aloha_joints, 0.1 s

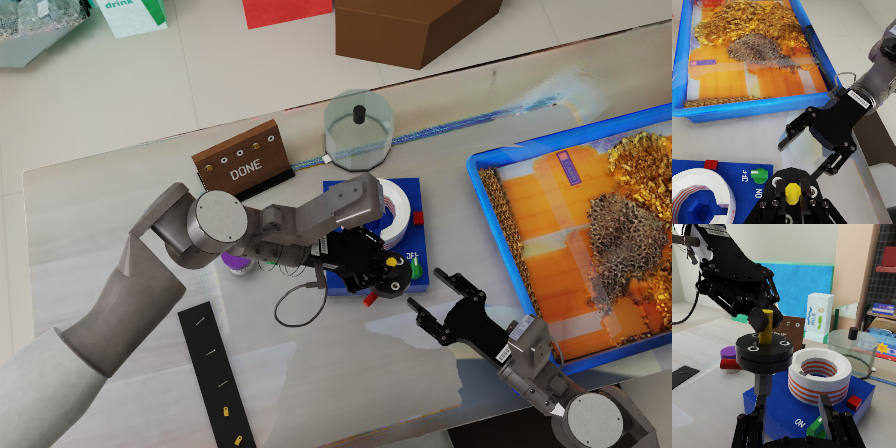R joints -49 28 2 -124 15 -14 12, 333 -167 143, 87 48 -9, 49 -87 1, 50. L joints -74 27 82 -88 -52 27 -52, 368 -117 212, -26 -78 -58, -96 25 10, 13. Camera 160 26 985, 34 -11 -93, -31 -95 0
[-1.299, 0.469, 1.438, -1.533, -0.904, 0.471, -0.916, 0.18, -0.851, 0.485, 0.026, -2.162, 0.259, -0.239, 0.213, 0.71]

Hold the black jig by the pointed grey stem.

[-1.314, 0.457, 1.443, -1.510, -0.876, 0.422, -0.955, 0.00, -0.835, 0.434, -0.032, -2.148, 0.198, -0.274, 0.167, 0.72]
